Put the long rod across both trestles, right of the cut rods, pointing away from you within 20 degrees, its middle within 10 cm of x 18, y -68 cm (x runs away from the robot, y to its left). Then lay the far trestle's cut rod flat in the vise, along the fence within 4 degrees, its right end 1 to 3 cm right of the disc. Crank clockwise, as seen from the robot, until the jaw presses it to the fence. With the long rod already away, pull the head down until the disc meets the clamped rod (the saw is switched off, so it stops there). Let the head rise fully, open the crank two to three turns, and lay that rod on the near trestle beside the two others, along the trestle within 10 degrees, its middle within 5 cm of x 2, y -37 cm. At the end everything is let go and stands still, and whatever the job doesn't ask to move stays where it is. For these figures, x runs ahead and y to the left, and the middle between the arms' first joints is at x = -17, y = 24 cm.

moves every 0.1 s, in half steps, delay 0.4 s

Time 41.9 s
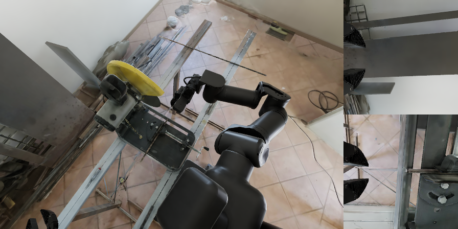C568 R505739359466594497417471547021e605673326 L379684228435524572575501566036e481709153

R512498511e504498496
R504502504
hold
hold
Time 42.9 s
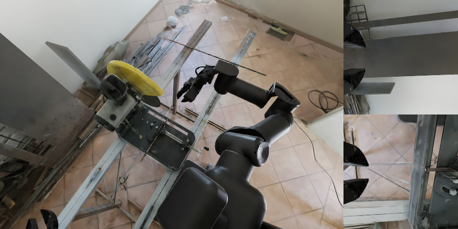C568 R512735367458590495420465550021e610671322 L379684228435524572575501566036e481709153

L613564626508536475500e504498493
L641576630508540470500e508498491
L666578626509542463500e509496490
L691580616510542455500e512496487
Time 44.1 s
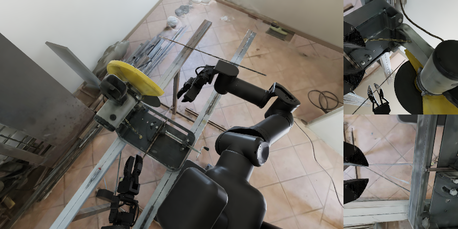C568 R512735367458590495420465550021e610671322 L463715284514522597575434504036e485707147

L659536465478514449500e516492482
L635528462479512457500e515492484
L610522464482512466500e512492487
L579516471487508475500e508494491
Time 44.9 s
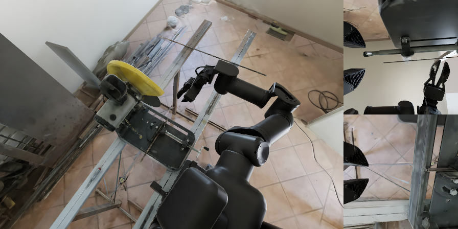C568 R512735367458590495420465550021e610671322 L529729277550518585514402512036e490705141

hold
hold
L520508523
L537518546499500501500
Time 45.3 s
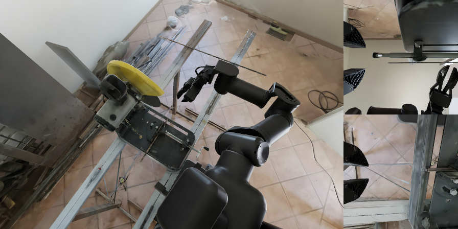C568 R512735367458590495420465550021e610671322 L533730275552519583510402516036e491705141

L544518555
L542518556497500500488
L542520556496500502488
L542520556496500502491
L542518556
L542518558
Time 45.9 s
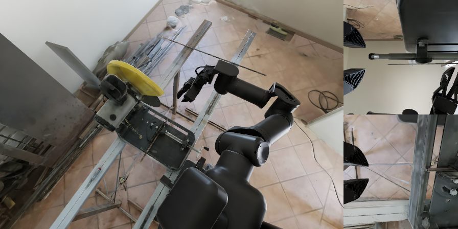C568 R512735367458590495420465550021e610671322 L540733284552520583511402517035e496709149

L539518559
L528526544497500503493
L517534529493500505493
L495546493486500509494e478504504
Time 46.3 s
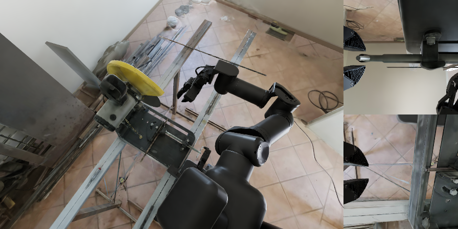C568 R512735367458590495420465550021e610671322 L548737295552522583511402519025e502713160

L477552466481500512500e465500479
L481536470486500509500
L481520470492500506500
L472518459490500505500
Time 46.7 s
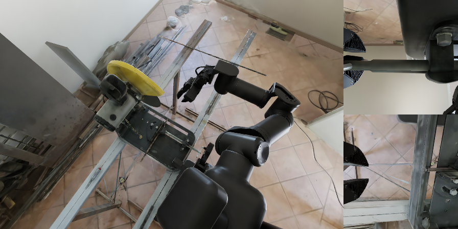C568 R512735367458590495420465550021e610671322 L553742302551526582514404523020e506715168

L472510456492500506500
L474502461496500504500
L481500470e479492473
L486502480
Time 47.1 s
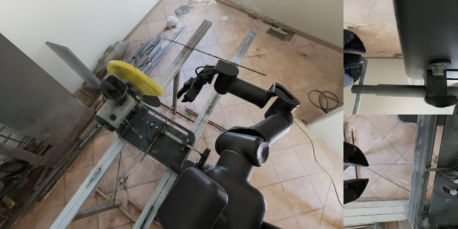C568 R512735367458590495420465550021e610671322 L549749295549537579519407531018e501715164

L494498492
L499490501
L489474488501500499500
L481460470508500494500
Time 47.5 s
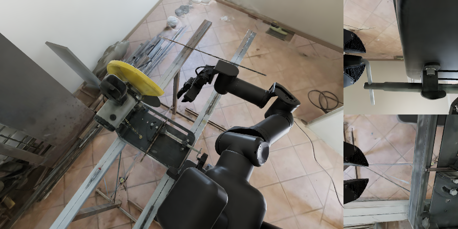C568 R512735367458590495420465550021e610671322 L545747289549538578520408532018e498713158

L478456467515500492500
L483452474518500489500
L489450485518500489500
L495452493518500489500
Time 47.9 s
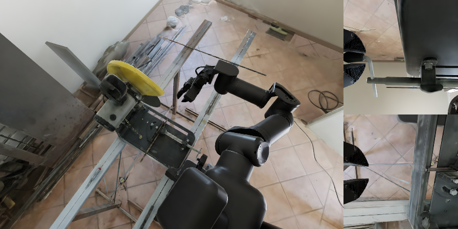C568 R512735367458590495420465550021e610671322 L543744287549539578520408533018e496712155

L508450515520500486500
L520450531523500486500
L523464537518500489500
L520478534512500492500
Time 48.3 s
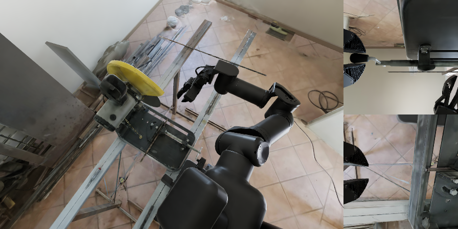C568 R512735367458590495420465550021e610671322 L540734282551525582513403521018e492709149

L514490523510500495500
L508494515
L502512504
L497530497
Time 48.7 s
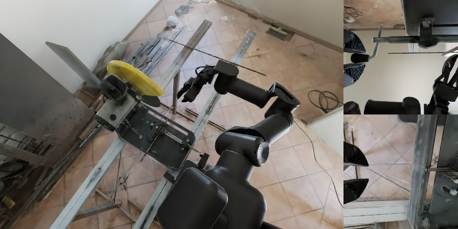C568 R512735367458590495420465550021e610671322 L543726288553509584505400508018e494710152

L500526500
L503522505497500500500
L516522527
L527520545
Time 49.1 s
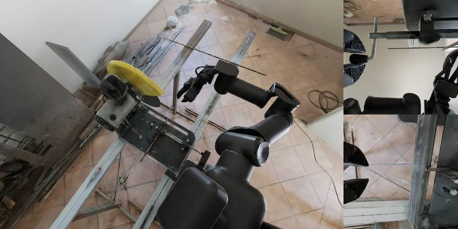C568 R512735367458590495420465550021e610671322 L545725290553504585502400503018e495712155

L532530555491500508500
L531536552489500509500
L520526531493500505500
L512526519490500505500
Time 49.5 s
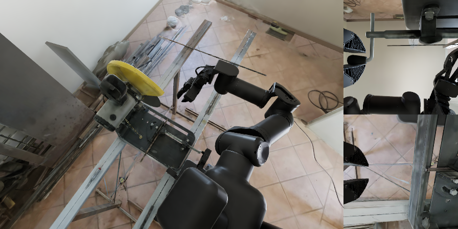C568 R512735367458590495420465550021e610671322 L547726294553502585501400502019e497713158

L508536518488500508500
L508530518489500506500e490506523
L503528508491500508500e482504514
L501524499492500506500
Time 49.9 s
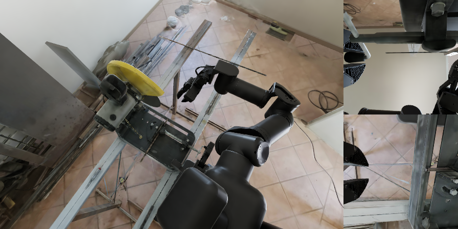C568 R512735367458590495420465550021e610671322 L552731302553510584505401509018e501715167

L500522494493500505500
L498522496495500503500
L498520496495500503500
L498520496493500505500e483502504
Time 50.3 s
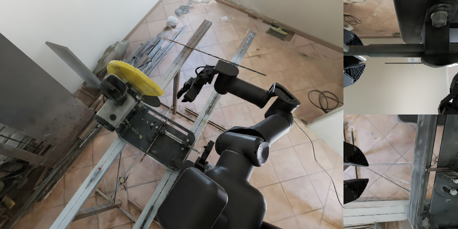C568 R512735367458590495420465550021e610671322 L553736305552518584509402515018e500716170

L498518496495500503500e480502504
L500514497
L500510500
L500506500
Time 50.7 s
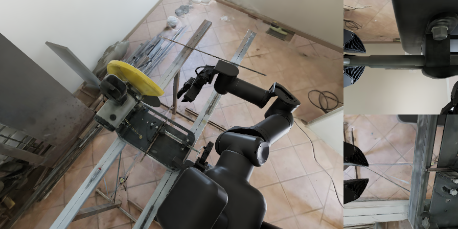C568 R512735367458590495420465550021e610671322 L553740304551523583512403519018e500716170

hold
hold
hold
L488522481492500506500
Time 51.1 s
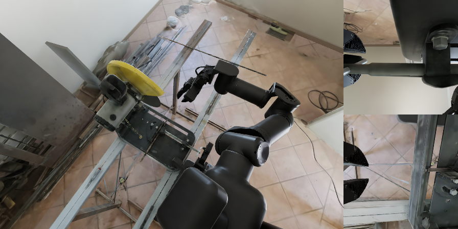C568 R512735367458590495420465550021e610671322 L553742304551525582513403522018e497716170

L475542462482500511500
L480534469486500509500
L480520469490500505500
L473518458489500506500
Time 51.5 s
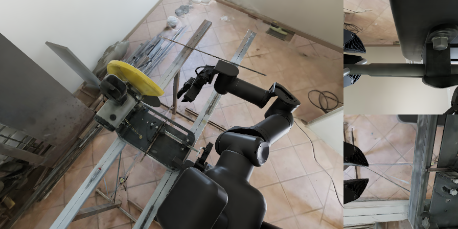C568 R512735367458590495420465550021e610671322 L552743303551526582514404523018e497716170

L472508456492500506500
L475500459
L481498470
L487502478
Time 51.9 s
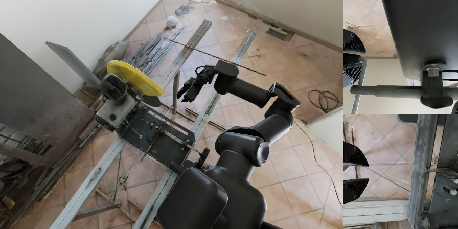C568 R512735367458590495420465550021e610671322 L548749296549537579519407532018e494715165

L495498490
L500488500
L489474485503500497500
L480460469508500494500
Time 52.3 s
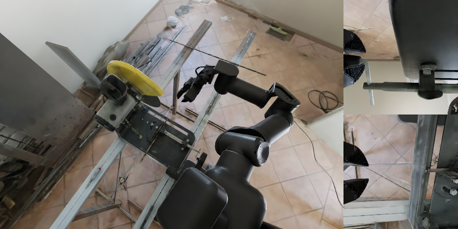C568 R512735367458590495420465550021e610671322 L544747290549538578520408533018e492713159

L478456467512500492500
L484448475518500489500
L492444485521500489500
L495446493521500489500
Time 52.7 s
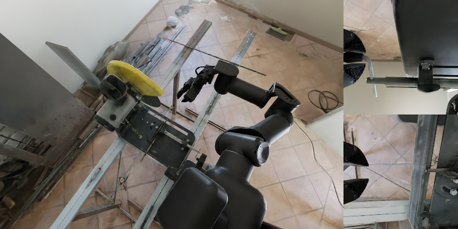C568 R512735367458590495420465550021e610671322 L542744287549538578520408533018e490712156

L509448514520500486500
L520448531522500485500
L525460535518500489500
L522476533514500493500
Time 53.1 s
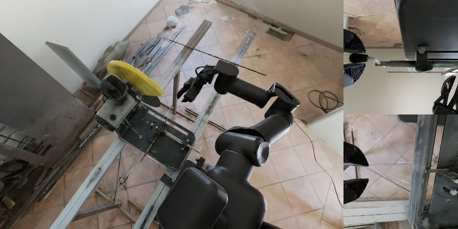C568 R512735367458590495420465550021e610671322 L539735283551525582513403521018e487709150

L513488522508500494500
L507494514
L502512504
L498528496
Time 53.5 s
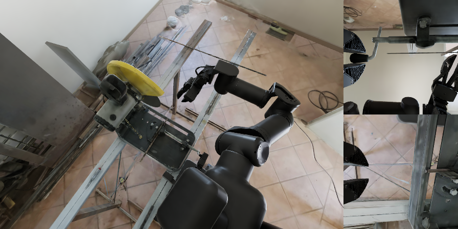C568 R512735367458590495420465550021e610671322 L542726288552510585505401509018e488710152

L500524500501500501500
L503520505
L517520526
L528518546
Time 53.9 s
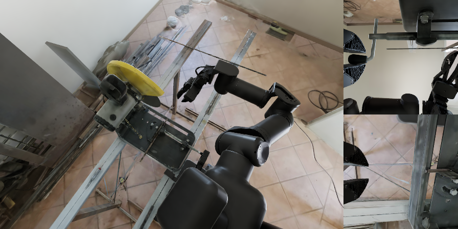C568 R512735367458590495420465550021e610671322 L544726291553505585502400504018e490712155

L533530553492500503500
L533538553489500506500
L525548541485500511500
L517550529481500512500
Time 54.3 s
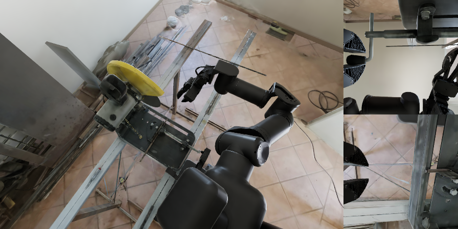C568 R512735367458590495420465550021e610671322 L546726295553503585502400502019e492713159

L505554510479500511500
L497558495481500512500e486502509
L483560474480500514500e474498490
L473556458480502514500
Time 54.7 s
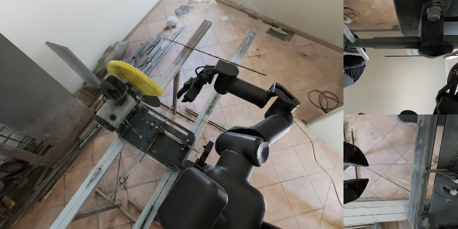C568 R512735367458590495420465550021e610671322 L552733303552512584506401510018e497716168

L481532470488500508500
L481498473495500503518
L477480466495500503518
L469472454499500501514
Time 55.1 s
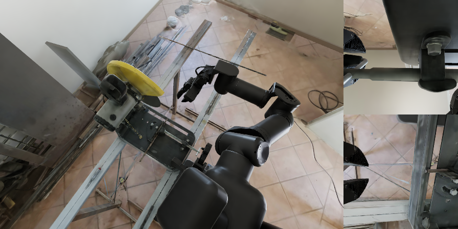C568 R512735367458590495420465550021e610671322 L550746302550531581516405526018e495716169

L469464448504500498505
L472474456
L469462457509500492500
L461446447519500488500
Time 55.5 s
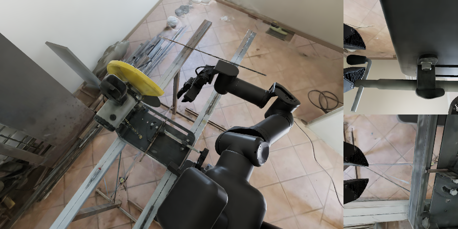C568 R512735367458590495420465550021e610671322 L546746294549537579520407531032e491714163

L455448439521500489500
L458446439518500489500
L475470465510500495500
L492492491
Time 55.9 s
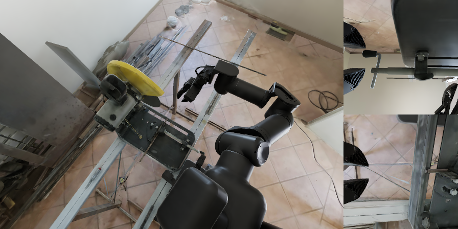C568 R512735367458590495420465550021e610671322 L539738285551530581515405525035e485710152

L503496500
L503496500
L503496500
hold
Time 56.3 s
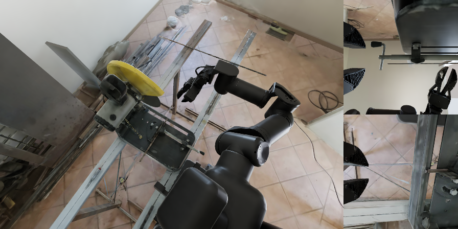C568 R512735367458590495420465550021e610671322 L532731276552519583510402516035e479703142

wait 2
L486494509504498504500e496502504
L450484536516496515500e484506518
L401464570533494532500e467514537
L356440597548492548500e450516557
L331406609559492560500e436512572
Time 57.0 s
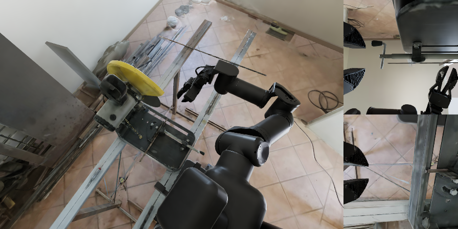C568 R512735367458590495420465550021e610671322 L532730276552518584510402515035e478703143

L321374609564492570500e424504583
L325342601566496577500e418494590
L335320586566498582500e414482597
L351306569562500581500e414468597
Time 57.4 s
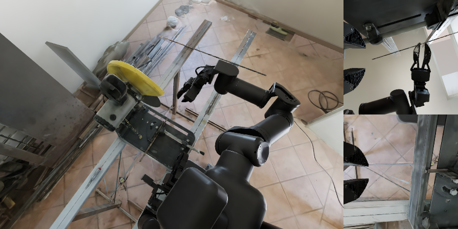C568 R512735367458590495420465550021e610671322 L511720290545506589535407489035e471705151

L374306552553502579500e418456593
L396316536546500575500e424448585
L418334521538498566500e436444572
L437360511529498552500e451448558
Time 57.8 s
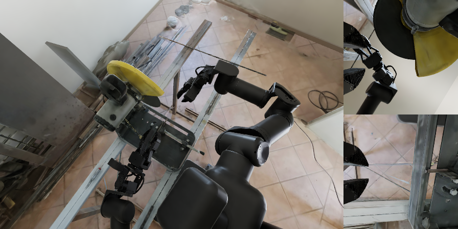C568 R512735367458590495420465550021e610671322 L479688309547489588576454454035e456703169

L455392503519498538500e463458545
L472434502511498523500e479472527
L487474502505498510500e491488510
L496494502
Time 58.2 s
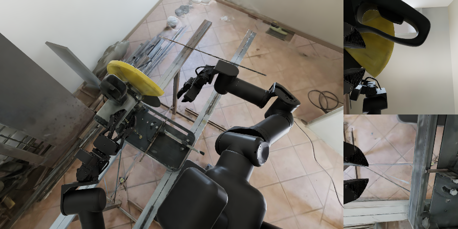C568 R512735367458590495420465550021e610671322 L460654315554489583584512447035e442694184

hold
hold
hold
L500496530
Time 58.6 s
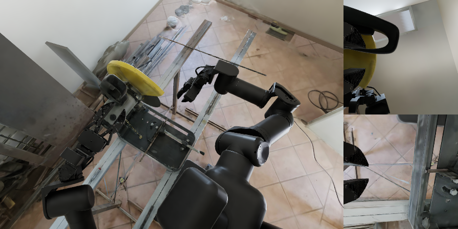C568 R512735367458590495420465550021e610671322 L455642315555491583582528449035e438689190

L502494561
L506496545
L517496541
L527494554
L526496537e493480526
L508500512499502499465e489484501
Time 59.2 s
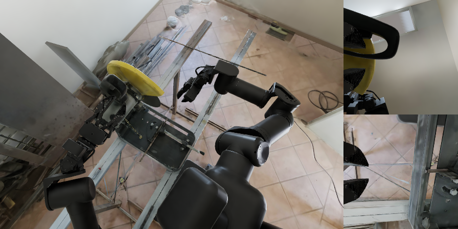C568 R512735367458590495420465550021e610671322 L455642322555491583582528450035e438688196

L496504502499500501465
L499502501500500500475
L500502500500500500488
L500502500500500500488
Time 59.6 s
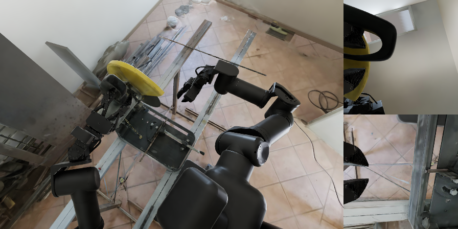C568 R512735367458590495420465550021e610671322 L460640330555490583582528449030e438686202

L499502501500500500488
L523510486505500507490
L548520470509498514490
L568528459509502516490
L549522472505504510490
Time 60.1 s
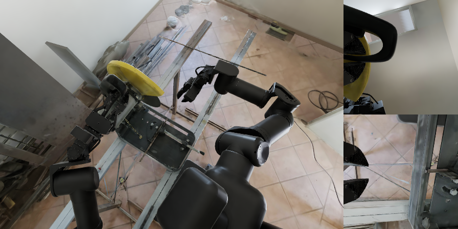C568 R512735367458590495420465550021e610671322 L459640330555490583581528449013e437685201

L545524473505504510490
L555530468508502515490e505514461
L568540459508504518490e507516456
L546528472505504510490
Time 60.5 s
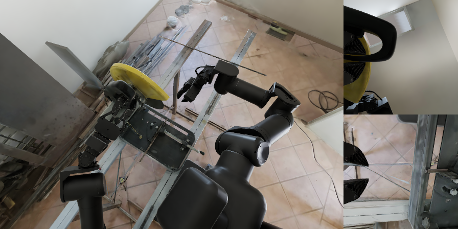C568 R512735367458590495420465550021e610671322 L465643326554490584580538453013e438688196

L544530475505504510490
L551538470508502515490
L564548464508504515490
L545534476503504508490
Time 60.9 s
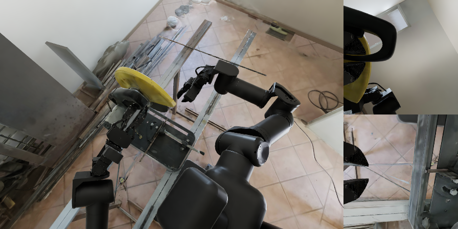C568 R512735367458590495420465550021e610671322 L475648320555491583575549456013e440691189

L542538476503502508490
L549546472507500514490
L563558465507504517490
L541540478503504508490
